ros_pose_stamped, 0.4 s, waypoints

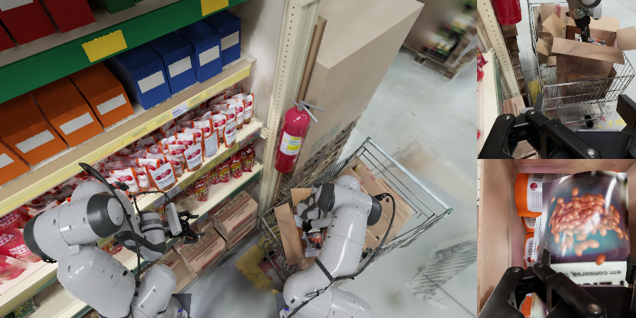R 412 -453 -362, -42 -5 -91, -12 99 1, 78. L 355 148 -53, 32 -81 -49, -93 -36 0, 88. Camera -93 -9 1133, 57 -1 -82, -1 -100 1
right_pose: {position: {x: 0.4116, y: -0.4535, z: -0.3619}, orientation: {x: 0.062, y: -0.974, z: 0.010, w: 0.215}}
right_gripper: {position: 0.0777}
left_pose: {position: {x: 0.3545, y: 0.1476, z: -0.0529}, orientation: {x: 0.713, y: -0.488, z: 0.416, w: 0.283}}
left_gripper: {position: 0.0882}

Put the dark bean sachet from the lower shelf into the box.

right_pose: {position: {x: 0.4137, y: -0.4554, z: -0.3965}, orientation: {x: 0.079, y: -0.973, z: 0.016, w: 0.218}}
right_gripper: {position: 0.0379}
left_pose: {position: {x: 0.3546, y: 0.1475, z: -0.0528}, orientation: {x: 0.713, y: -0.488, z: 0.416, w: 0.283}}
left_gripper: {position: 0.0883}
